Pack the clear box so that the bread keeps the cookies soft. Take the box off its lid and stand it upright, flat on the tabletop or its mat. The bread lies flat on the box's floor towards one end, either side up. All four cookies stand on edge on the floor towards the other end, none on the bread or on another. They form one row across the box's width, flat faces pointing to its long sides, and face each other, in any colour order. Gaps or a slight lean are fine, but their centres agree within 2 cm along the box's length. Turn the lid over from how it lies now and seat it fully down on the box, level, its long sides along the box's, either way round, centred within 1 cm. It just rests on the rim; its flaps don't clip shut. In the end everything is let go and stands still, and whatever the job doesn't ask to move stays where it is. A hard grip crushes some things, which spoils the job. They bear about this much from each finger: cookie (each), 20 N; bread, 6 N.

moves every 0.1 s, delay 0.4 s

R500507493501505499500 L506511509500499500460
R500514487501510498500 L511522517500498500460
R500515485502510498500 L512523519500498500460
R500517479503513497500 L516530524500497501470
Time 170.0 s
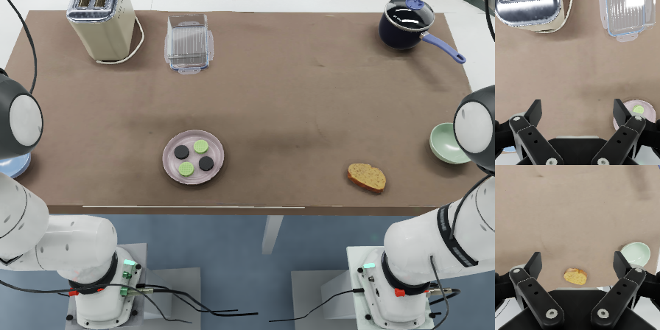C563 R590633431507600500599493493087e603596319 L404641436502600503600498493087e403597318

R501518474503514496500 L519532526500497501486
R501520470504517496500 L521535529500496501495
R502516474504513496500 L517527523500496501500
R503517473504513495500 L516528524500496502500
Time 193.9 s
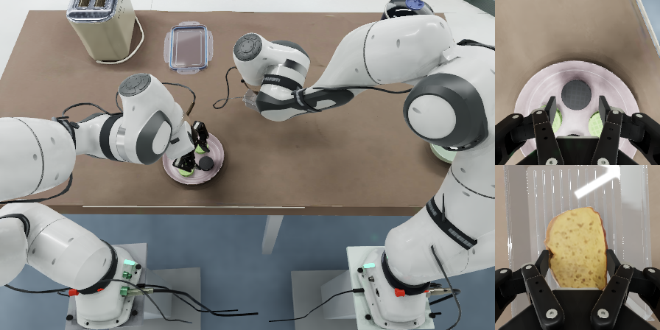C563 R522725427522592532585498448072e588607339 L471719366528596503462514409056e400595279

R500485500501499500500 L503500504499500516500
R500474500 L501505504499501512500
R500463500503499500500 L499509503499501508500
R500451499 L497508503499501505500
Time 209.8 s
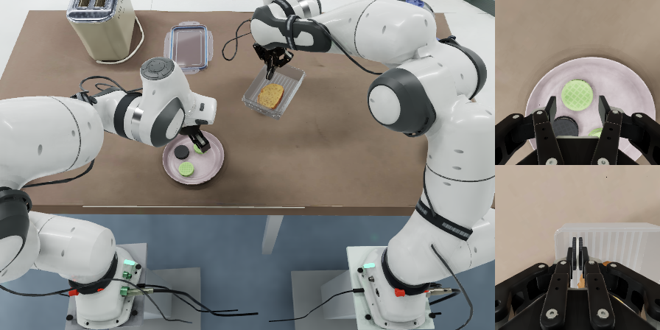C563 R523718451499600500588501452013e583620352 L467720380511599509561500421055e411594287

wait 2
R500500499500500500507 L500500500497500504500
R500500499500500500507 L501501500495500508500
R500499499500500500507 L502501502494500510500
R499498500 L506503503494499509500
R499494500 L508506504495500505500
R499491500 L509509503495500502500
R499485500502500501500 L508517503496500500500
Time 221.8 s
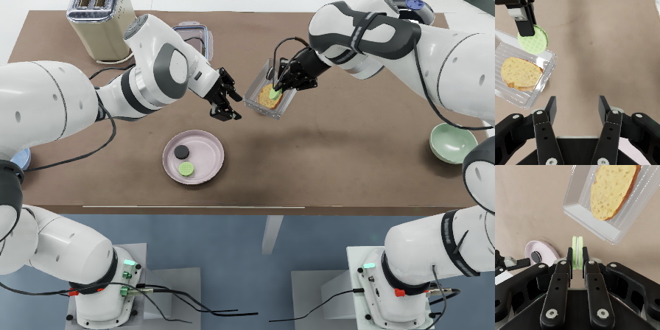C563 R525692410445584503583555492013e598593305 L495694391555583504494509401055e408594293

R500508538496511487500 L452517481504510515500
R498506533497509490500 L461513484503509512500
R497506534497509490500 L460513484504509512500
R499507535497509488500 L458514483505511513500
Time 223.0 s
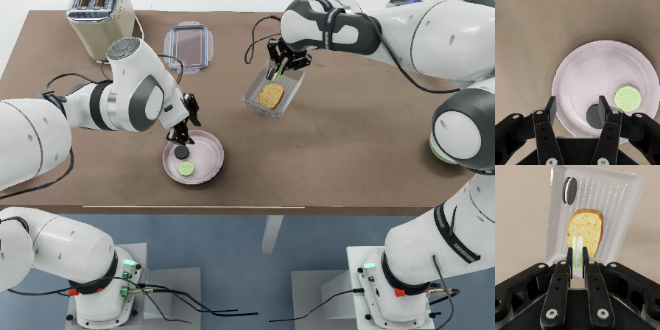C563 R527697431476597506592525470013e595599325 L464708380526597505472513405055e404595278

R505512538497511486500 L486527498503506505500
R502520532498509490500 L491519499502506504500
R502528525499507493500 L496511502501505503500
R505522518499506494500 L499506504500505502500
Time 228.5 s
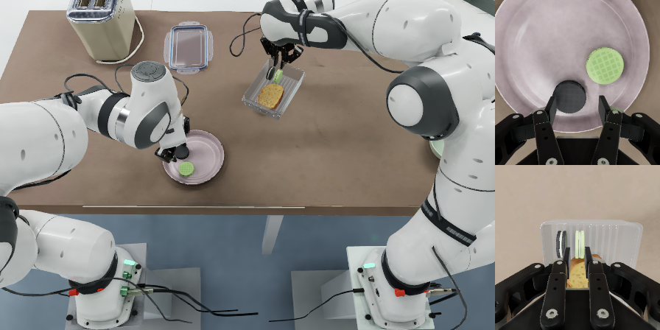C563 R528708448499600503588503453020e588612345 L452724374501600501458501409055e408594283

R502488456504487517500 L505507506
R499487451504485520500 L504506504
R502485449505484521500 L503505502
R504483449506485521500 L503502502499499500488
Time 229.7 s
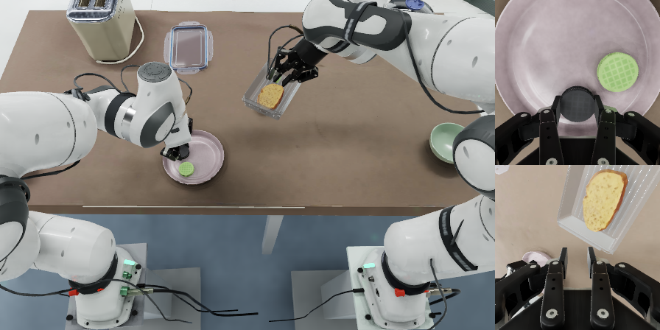C563 R525691414447585499584552489028e598594309 L454727376501600500459501409044e410594289

R498487487504496510500 L515449500498493488500
R497490495503498506500 L516456496499496488500
R496491498503499505500 L527464497499496487500
R496491500503499505500 L535473499498496485500
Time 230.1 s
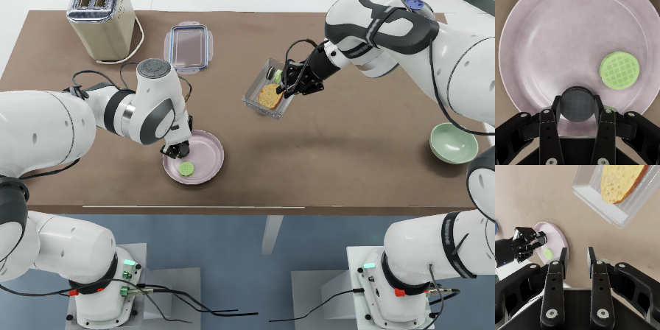C563 R526687401434575494575566501028e599592299 L454724378502600500461501408044e410594288

R496491500503499505500 L543477501497495483500
R498493500502500504500 L535482501497496486500
R499495499501500503500 L538484504497496486500
R500497499 L542486507496495485500
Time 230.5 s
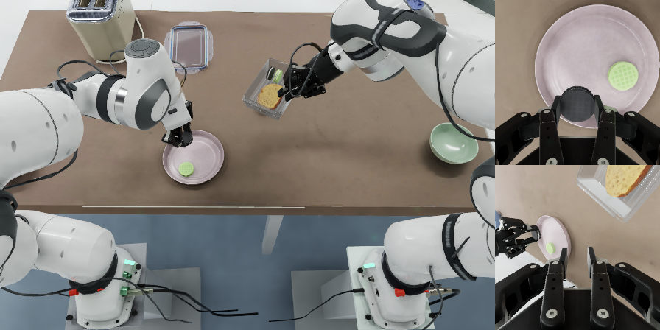C563 R526686399432573494573569503028e600592296 L460713381513599501470504405044e408594284

L548486510496494483500
L540489509496495486500
L541490511497495486500
L544488512497494485500
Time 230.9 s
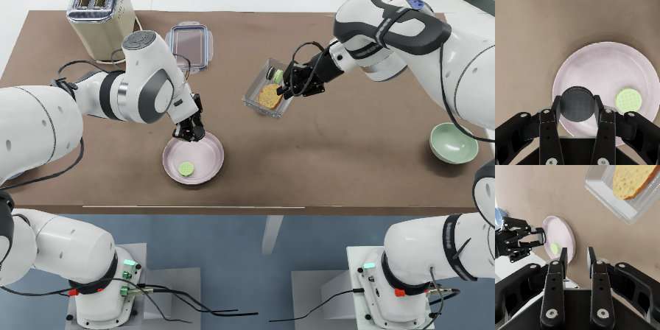C563 R526684399429570495570571505028e600592296 L469708382523597500475506403044e407594285

L549485514497493484500
L540487510497495487500
L540487511497494486500
L543486513497493485500
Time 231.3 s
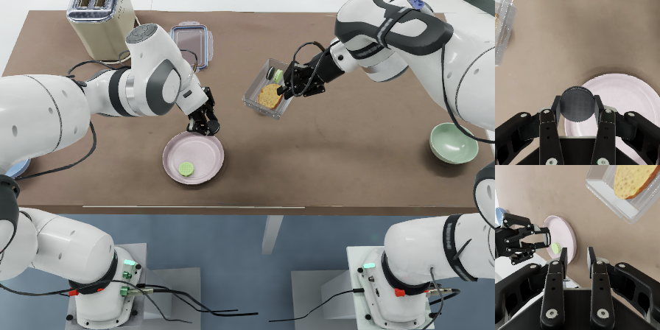C563 R526684399429570495570571505028e600592295 L480705385534594500482506402044e408594290

L548484515498492484500
L539486512499494487500
L540486512499495487500
L540485513498494486500
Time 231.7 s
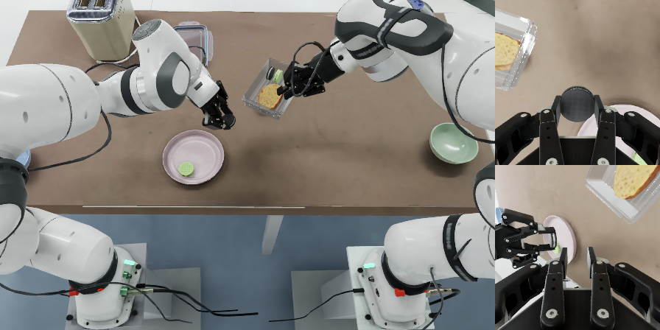C563 R526684399429570495570571505028e600592295 L491702389545589500489505401044e409594295

L540485513499494486500
L537486513499495487500
L527490509501498490500
L524491508501498491500
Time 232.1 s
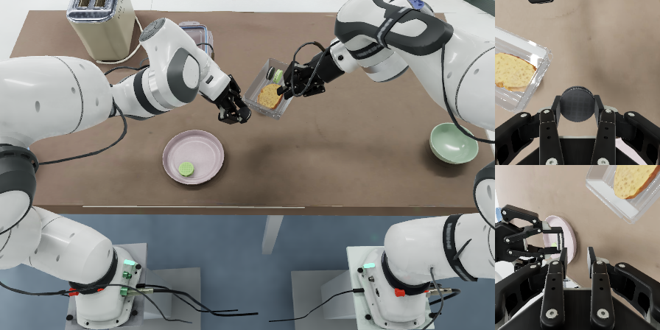C563 R526684399429570495570571505028e600592295 L502699392555584502497504400044e411594300

L521491507502499492500
L520490506502499492500
L519490506502499493500
L517491505502499493500
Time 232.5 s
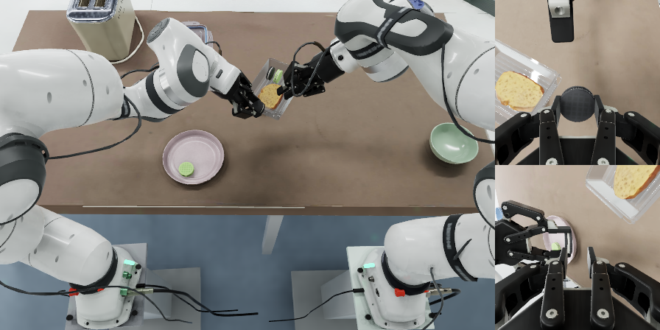C563 R526684399429570495570571505028e600592295 L511696395562578503504501400044e413595304

L516491505502499493500
L515492504503499494500
L514492504503500494500
L513493504503500495500
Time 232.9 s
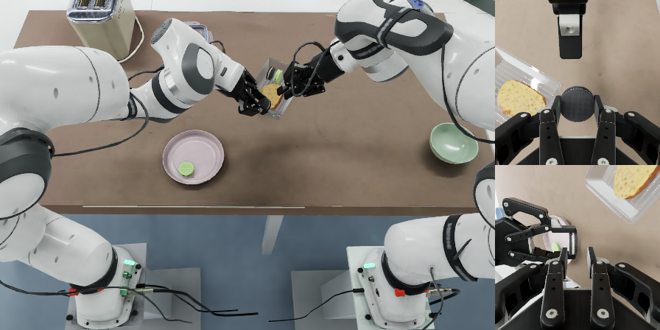C563 R526684399429570495570571505028e600592295 L515695397566575504506499400044e414595307

L510493503503500495500
L508494503503501496500
L506494502503501496500
L505494501503501497500
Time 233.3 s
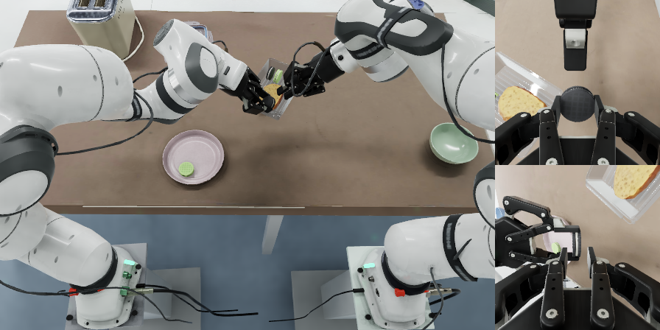C563 R526684399429570495570571505028e600592295 L518694398568573505508499400044e415595308

L505494501503501497500
L505494501503501497500
L504495501503501497500
L502497500
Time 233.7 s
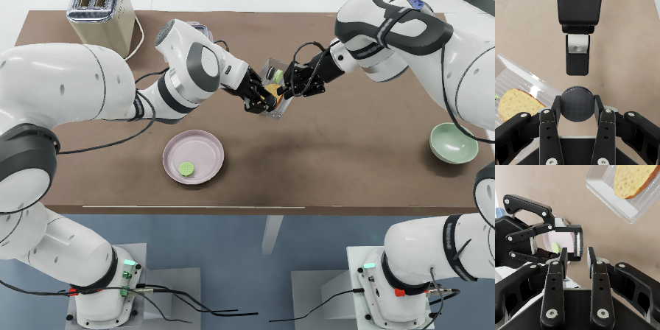C563 R526684399429570495570571505028e600592295 L519694398569573505509499400044e416596309

hold
hold
L498500500
hold
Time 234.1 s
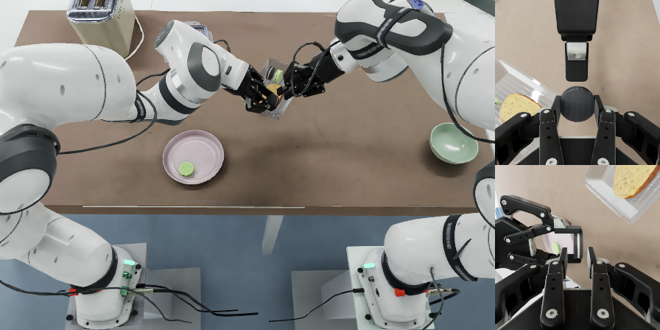C563 R526684399429570495570571505028e600592295 L521692398570571506508500400044e416596309

hold
hold
hold
hold
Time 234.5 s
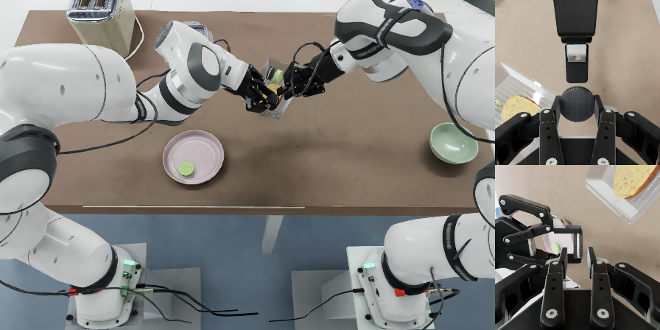C563 R526684399429570495570571505028e600592296 L521692399571570506508501400044e416596309

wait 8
R495505499
R490511499
R486514499
R486516500
R490512501
R494508501
R497503501
R497501502
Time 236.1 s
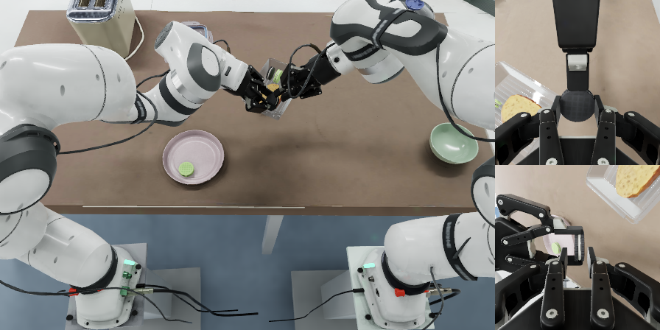C563 R524686398429570494570571504028e600592297 L520692399571570506508501400044e416596309

R498500502
R498500501
R498501500502500500485
R499501500502500500485
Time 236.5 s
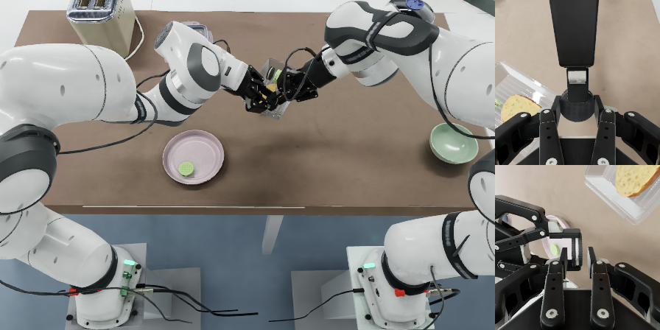C563 R522689398429570493570571503028e599592299 L520693399571570506508501400044e416596309

R500501499501500500486
hold
R501501498 L501499499500500500512
R501501498 L501500499500500500512
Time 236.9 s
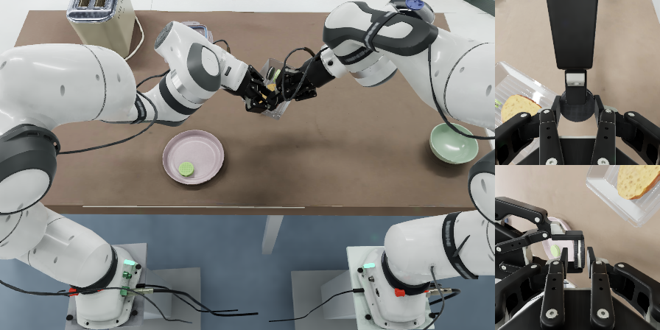C563 R521689399429570495570571504014e599592299 L520692399571570506508501400044e416596309

R501501498 L497495499500500500512
R502501499 L492491499
R502501500 L482482498
R502500500 L472474497
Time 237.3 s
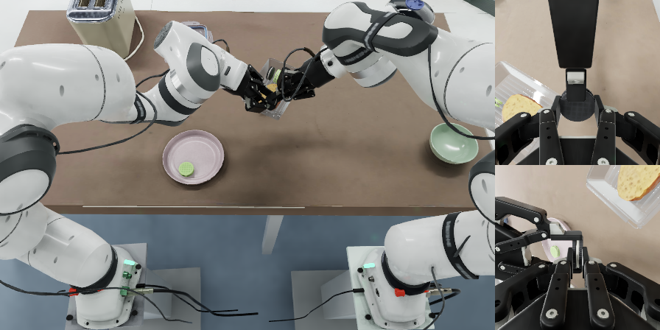C563 R521689399429570495570571505013e599592299 L520692399571570506508501400054e415595308

R504502509499503495500 L463484490497497505500
R506504519499506491500 L457497483495493510500
R508507527497509486500 L454511476493489515500
R507507533496511484500 L454518472492488517500
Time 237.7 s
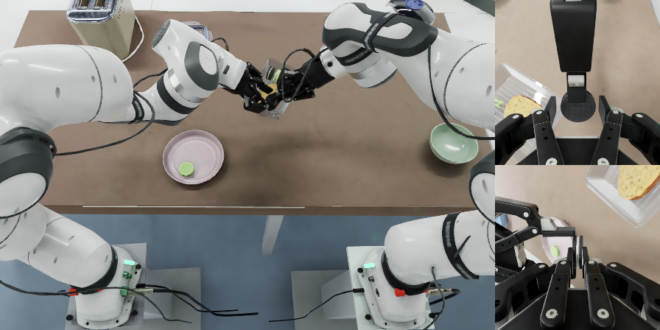C563 R521689398429570495570571505013e599592299 L519689399572569507508502400056e414595305

R504506534495510484500 L457519474493488516500
R503507536495511484500 L456519475494487517500
R505507538495511484500 L455519476494487517500
R505507538496511485500 L457517477495487517500
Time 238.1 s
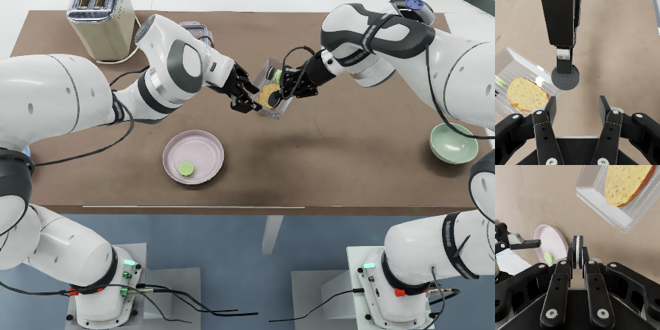C563 R524691403436577500577564499013e599593300 L508689393564576508515498401056e410594296

R506506539496511485500 L456517476495487517500
R507506540496512484500 L455517475494486517500
R506505539496512485500 L457516477495487516500
R506505540496512485500 L456516477495486517500
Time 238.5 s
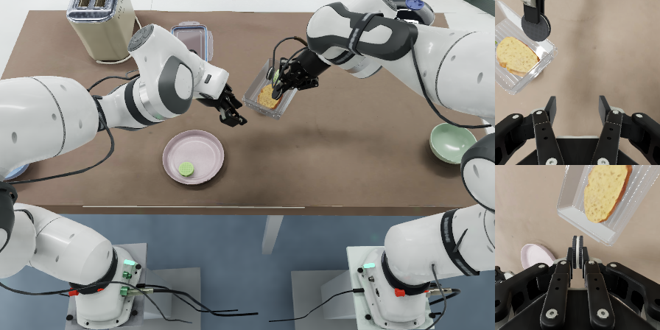C563 R526693412449586503585551489013e598593306 L497694386552585509526495404056e407594287

R506505541496513485500 L455516476495486518500
R506505539496512485500 L457515477495487517500
R506505539496512485500 L456515477496486518500
R505505539496512484500 L454515478496486518500
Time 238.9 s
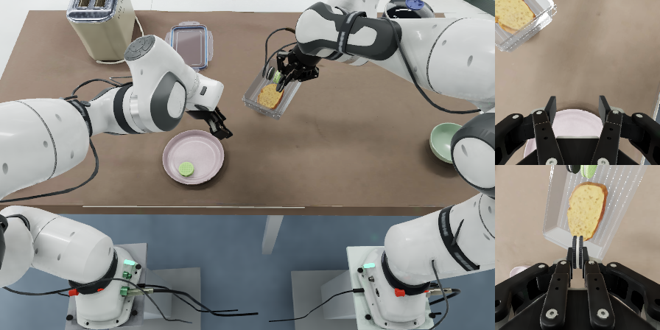C563 R529695420461592505590539480013e597595313 L487699379540591509536493407056e406595279

R506504537496512485500 L456514479496486518500
R506506538496513485500 L456516479496487518500
R508507538497513485500 L456519480497487518500
R509509538497513485500 L456521480497487518500
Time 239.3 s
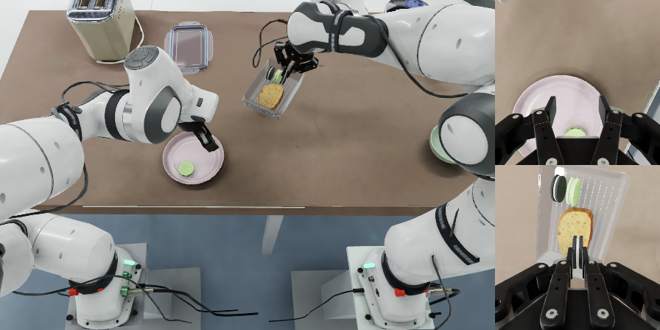C563 R531698430477597506592523469013e596598324 L475705371524597506548493413056e407597271

R508516532498510488500 L465529486498489515500
R506521525499508491500 L474534492500492512500
R506519519500506494500 L483529498501495508500
R506510514500505495500 L490520502502496506500
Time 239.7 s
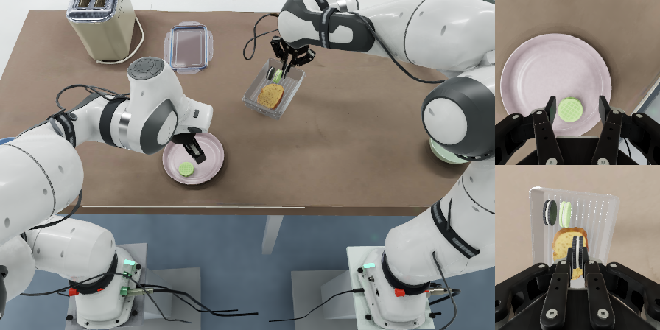C563 R533700437489599504591511461013e594602332 L466710364512599502557495418056e408599266

R506501512501504496500 L496511505501497504500
R505503511501504496500 L500506506501498504500
R505509510501504496500 L501504506500498503500
R505510510501504496500 L501504506500498503500
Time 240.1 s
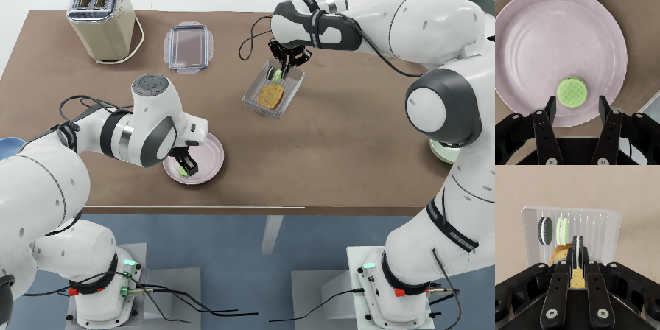C563 R533707441496600502590504456013e592607339 L458719360503600501562499422056e410600264

R505514510501504496500 L501504506500498503500
R505513511501504497500 L502503506500499503500
R505512511501504497500 L503502504
R505510511501503497500 L504500503
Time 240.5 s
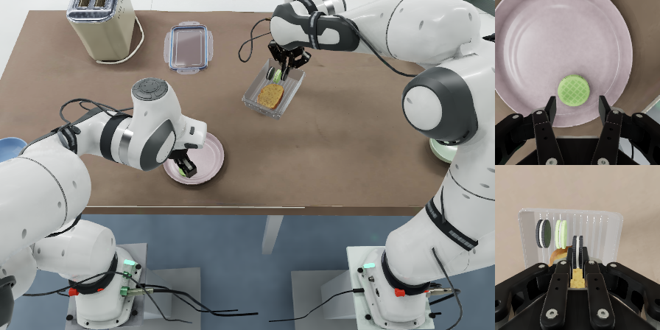C563 R533710442497600501590503456013e591608341 L457720360502600501563499422056e410600264

R505506511502503497500 L504499503
R505505511502503497500 L502498502
R505505511502503497500 Le504502496
R505506511502503497500
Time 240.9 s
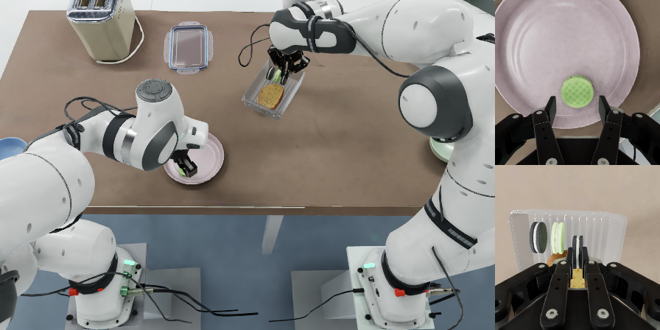C563 R533715441497600499589502455013e591610343 L457721361499600501564502423056e411599266

R505506511502503497500 L499499498
R504504511502503497500 L499498497
R504501511502503497500 L500498497
R504499511502503497500 L500498497
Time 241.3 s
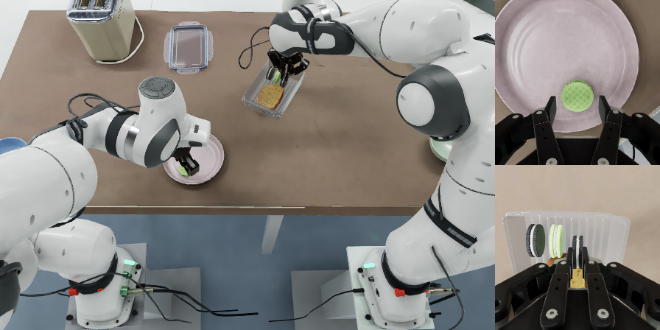C563 R533717441497600498589502455013e591610344 L458721362499600501564502423056e411599268

R504499510502503497500 L500498497
R504499511502503497500 L499498498
R504499510502503497500 L499498498
R503499509502503498500 L498497499
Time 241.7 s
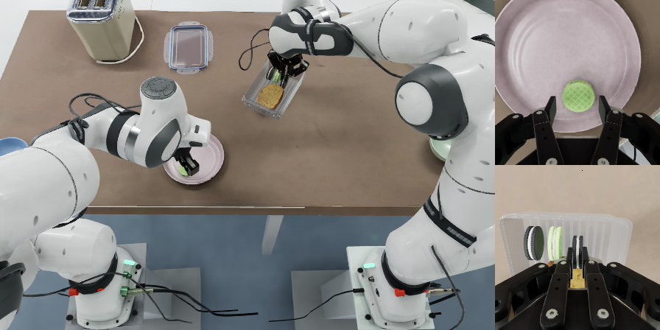C563 R533719442497600498589502455013e590611345 L458721362499600501564502423056e412599268

R502499507 L498497500
R501499504 L498498500
R501499501 L498499500
L498500500
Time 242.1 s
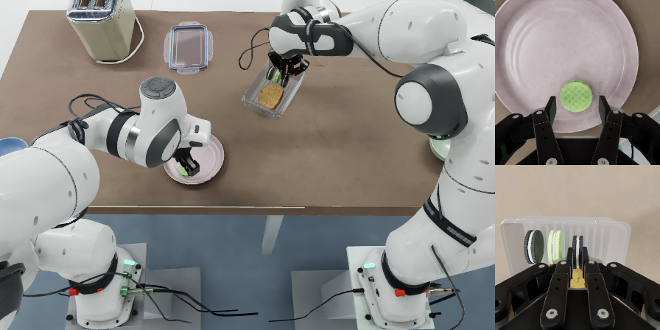C563 R534719443498600499589501454013e590611345 L458722361500600500565501424056e412599268

L498501500
R501499499 L498502500
R501499499 L498502499
R501499499 L499502499
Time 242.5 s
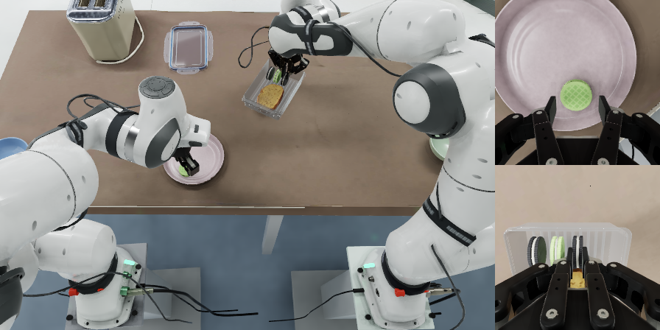C563 R534719445499600500588501453013e590612346 L458720362500600501564501423056e412599266

R501499499 L499502499
R501499499
R501499499
R501499499
R501499499
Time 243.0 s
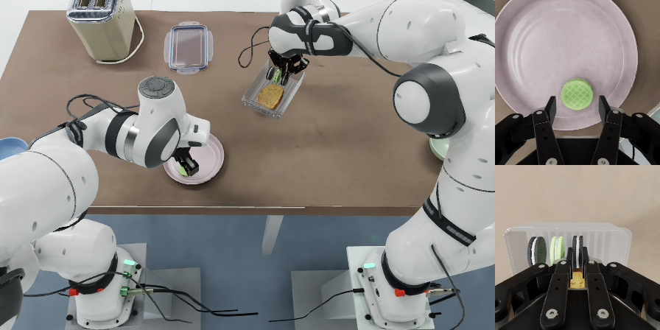C563 R534719445499600500588501453013e590612346 L458721361499600501564501423056e412599266

R501499499
R501499499
R501499498
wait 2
R500499498500500500507 L501501501501496500500
R500499498500500500507 L501501501501492500500
R500498499500500500507 L500502501500490500500
R500498499 L499502501500489501500
R500495499 L499501501500491501500
R500493499 L500501501501494501500
R500488499 L500506501501495500500
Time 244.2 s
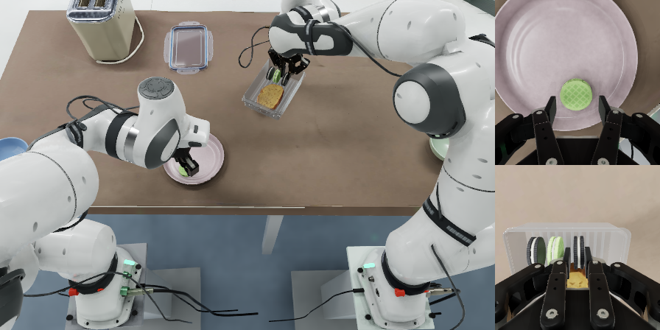C563 R535718444499600500588501452020e590612346 L458721361500600501566501425056e412599266

R499484499501500500500 L500511501501496500500
R499478500502499500500 L499515501500496501500
R499472500 L500517500499497501500
R498466496502498503500 L502513500499497501500
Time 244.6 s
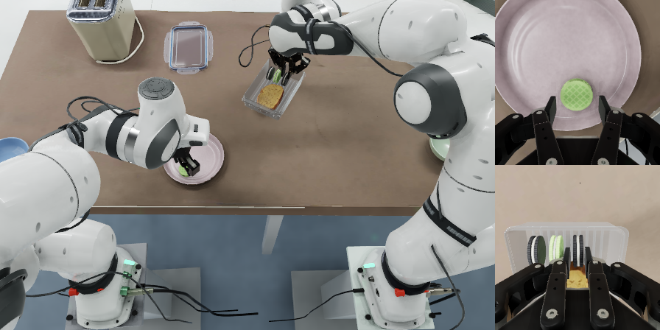C563 R535717444500600500588500453020e590611345 L458722361500600501569501428056e413599266

R498461493502497505500 L504510500498497500500
R495464480502493511507 L506508501498497499500
R493470466502488517507 L506507501497496499500
R493478456503485520507 L506507501497497499500
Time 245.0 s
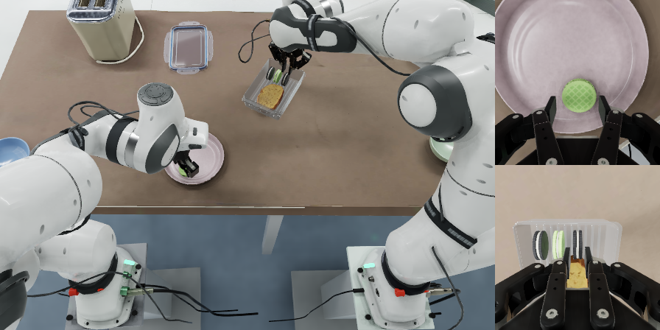C563 R535711444500600502588501453020e591609342 L457724361499600503570503428056e413600266

R496483452505485521500 L505507500497497500500
R498486450506485521500 L506507500497497500500
R498487451506485521500 L505505501
R498486452507486521500 L505502502499499500487e505498507
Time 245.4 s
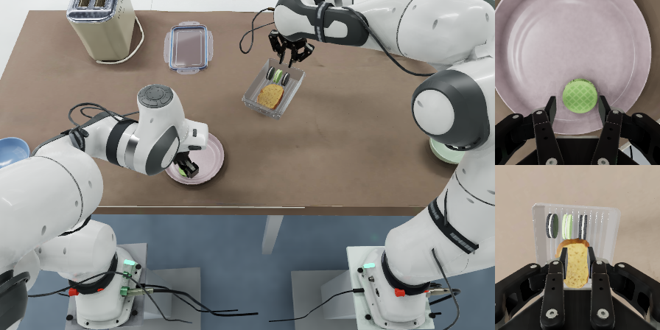C563 R532699440489599503590511459027e594604335 L456724361499600504570503429056e414599266

R498485454507486521500 L504498502499500500487e505500502
R498484456508487522500 L502496502500501500487
R498484456508487522500 L500496501
R499483456507487521500 L499496498
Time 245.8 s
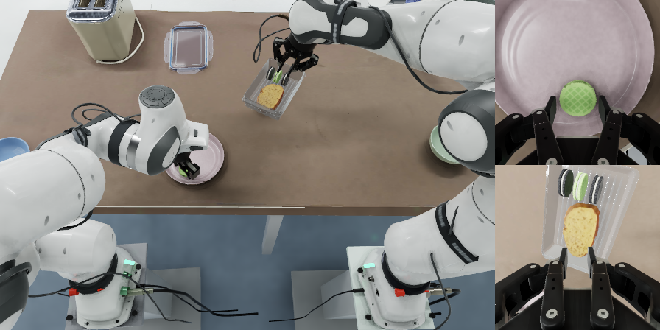C563 R529694426467594501591532474028e597597321 L457727361500600501572501431055e414599269

R499482456507486521500 L498496497
R499482461506488520500 L498483497501502499500
R498483466506490518500 L498470497501504497500
R499488478505494513500 L504458501503507493500
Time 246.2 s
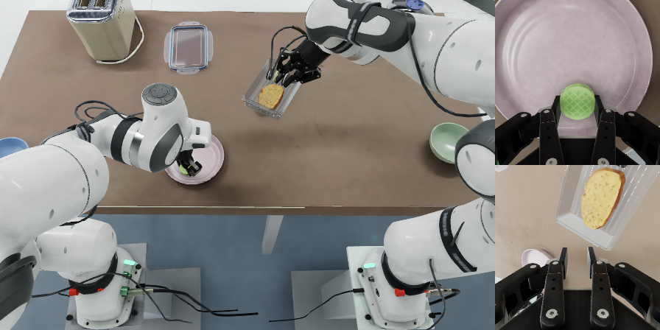C563 R526690412447585499584553489028e598593307 L458726362500600501572501431043e415598270

R499492488504497508500 L510449505506511490500
R498494495503499505500 L509457502506510491500
R497495499502500505500 L517465503506512491500
R498495501502501505500 L524473506506513489500
